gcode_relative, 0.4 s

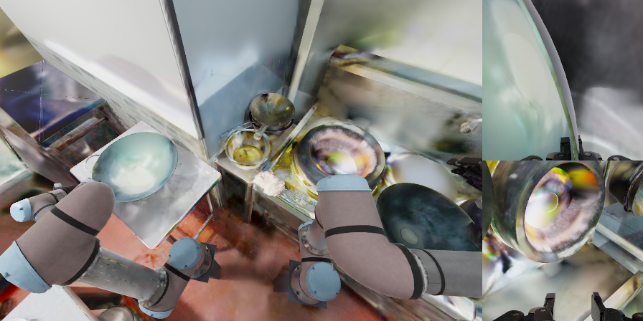R 397 -629 468, 81 17 -56, 30 71 64, 38. L 235 825 139, 74 -6 -67, -53 57 -63, 6. Camera -82 24 1027, 55 10 -83, 18 -98 0

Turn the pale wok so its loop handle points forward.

T1 G91 G1 X0.0 Y0.0 Z0.0 A0.0 B0.0 C0.0 S37.6
T2 G91 G1 X-14.7 Y-16.5 Z0.1 A0.0 B0.1 C6.2 S0.2
